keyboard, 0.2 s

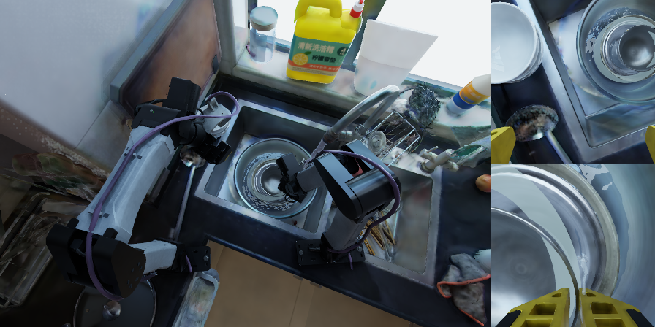R 159 871 242, 3 98 19, 80 9 -59, 6. L -104 596 306, 28 91 30, 74 -1 -67, 94. Camera 969, -1 93 37, 100 1 0

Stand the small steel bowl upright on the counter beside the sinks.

R> x6
